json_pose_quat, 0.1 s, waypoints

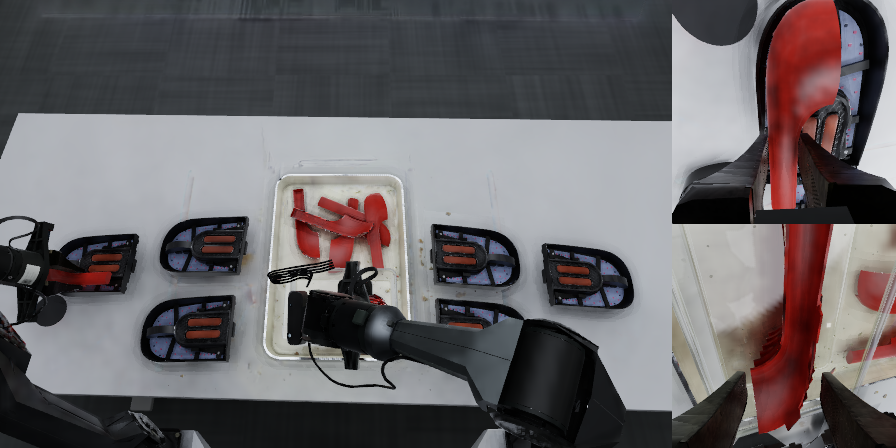R 215 -32 69, 30 -22 -93, 95 -1 31, 54. L 274 461 82, 15 -34 -93, 98 -3 17, 22. Camera 1 -2 856, 43 1 -90, 0 -100 -2
{"right": {"position": [0.215, -0.032, 0.069], "rotation": [0.187, 0.710, 0.678, 0.030], "gripper": 0.054}, "left": {"position": [0.274, 0.461, 0.082], "rotation": [0.181, 0.714, 0.674, -0.063], "gripper": 0.022}}

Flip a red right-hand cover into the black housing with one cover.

{"right": {"position": [0.219, -0.035, 0.058], "rotation": [0.185, 0.713, 0.676, 0.029], "gripper": 0.055}, "left": {"position": [0.277, 0.459, 0.068], "rotation": [0.185, 0.721, 0.665, -0.070], "gripper": 0.000}}
